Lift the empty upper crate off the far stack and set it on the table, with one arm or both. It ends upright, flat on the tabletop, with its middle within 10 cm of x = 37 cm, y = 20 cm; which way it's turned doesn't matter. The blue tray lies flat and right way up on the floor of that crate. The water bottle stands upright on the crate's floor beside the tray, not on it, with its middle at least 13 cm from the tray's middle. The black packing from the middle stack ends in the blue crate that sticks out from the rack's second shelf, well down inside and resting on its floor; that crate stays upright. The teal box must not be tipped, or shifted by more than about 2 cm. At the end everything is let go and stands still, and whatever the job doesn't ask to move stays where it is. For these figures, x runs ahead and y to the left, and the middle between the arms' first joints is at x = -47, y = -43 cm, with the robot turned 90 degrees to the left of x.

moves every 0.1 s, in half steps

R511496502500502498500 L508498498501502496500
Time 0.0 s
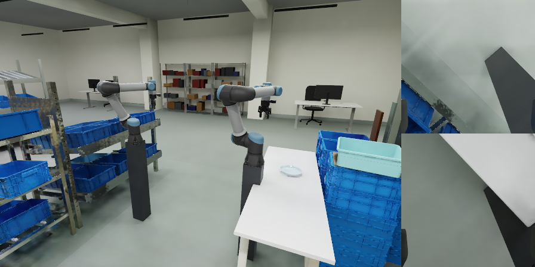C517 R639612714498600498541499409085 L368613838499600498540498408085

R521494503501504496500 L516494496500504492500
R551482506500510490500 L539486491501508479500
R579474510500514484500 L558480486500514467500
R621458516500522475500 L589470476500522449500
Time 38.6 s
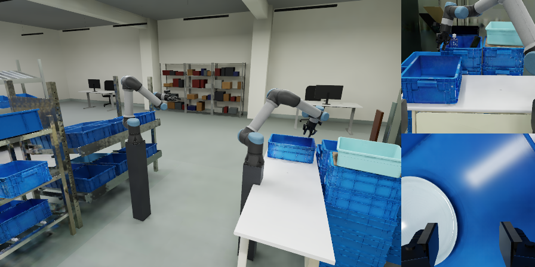C517 R759659749491595530550531419046 L443584819593512464464500407085

R665350392484564459515
R676376386483566457512
R685398381483566457509
R695426379483566457505
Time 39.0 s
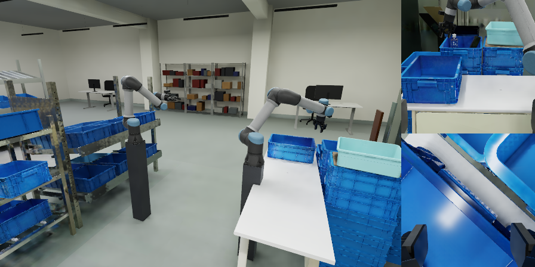C517 R779645736514596522531517406059 L443584819593512464464500407085

R704450375484566459500
R710470373484566459500
R714482370484566459500
R708488374484564461500
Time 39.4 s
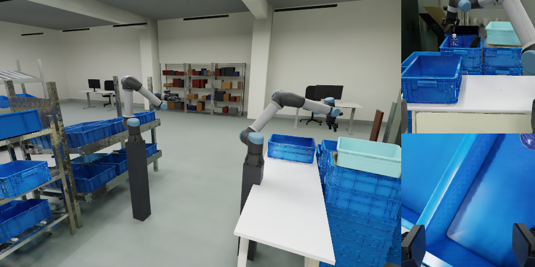C517 R804641721535593509506507400060 L443584819593512464464500407085

R703492377484562461500
R679494391486556466500
R657494402487548470500
R619494424490538476500
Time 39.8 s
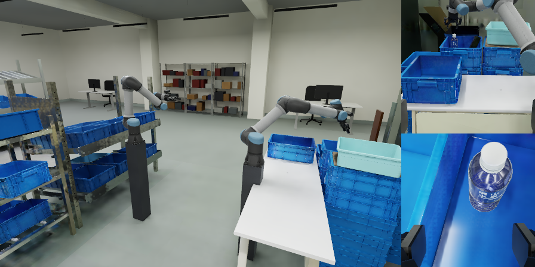C517 R826640708548587493483502401060 L443584819593512464464500407085

R589494444491528481500
R557496462495518489500
R536496477496510493500
R519496485499506496500
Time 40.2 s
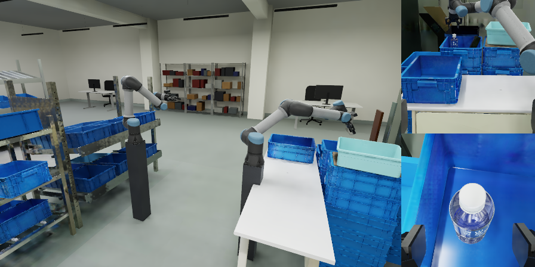C517 R834640703552584486474500403060 L443584819593512464464500407085

R510496491
R507496494
R505496495
R503498497
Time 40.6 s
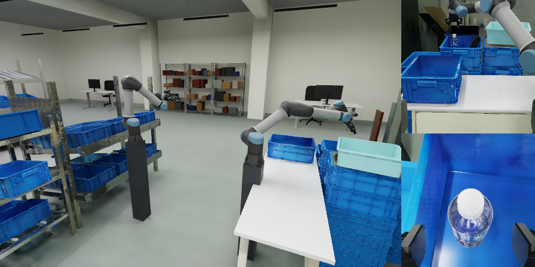C517 R835640702552584486473501404060 L443584819593512464464500407085

hold
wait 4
R504510499
R512520497
R529550493500500500494
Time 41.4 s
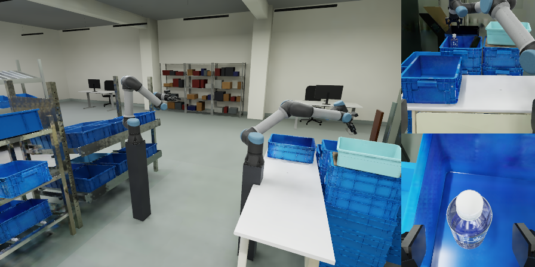C517 R836640702552584486473501404060 L443584819593512464464500407085

R547574489500500500494
R558594486500498500491
R566608482500498500491
R562600483500498500494
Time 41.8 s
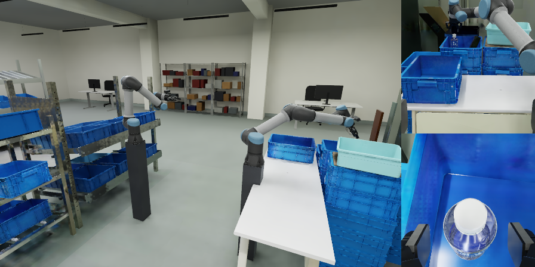C517 R842651700552584486473500404053 L443584819593512464464500407085

R554588485
R541566490
R529546493
R519530495500500500460
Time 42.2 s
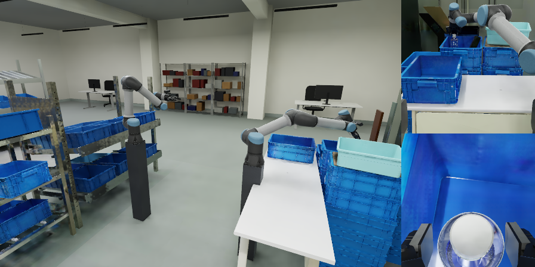C517 R848660698552584486473500404051 L443584819593512464464500407085

R512518497500500500460
R506510501500500500460
R502504501
R500502502500500500460
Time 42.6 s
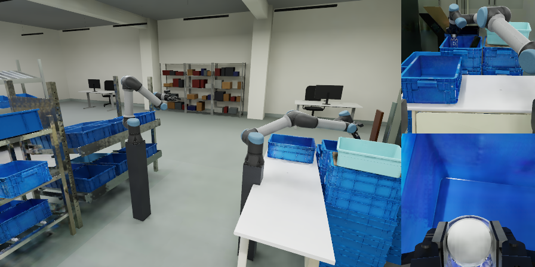C517 R849661698552584486473500404028 L443584819593512464464500407085

R500502500500500500472
R499494502500500500472
R497486503500500500472
R489454507
R482424511
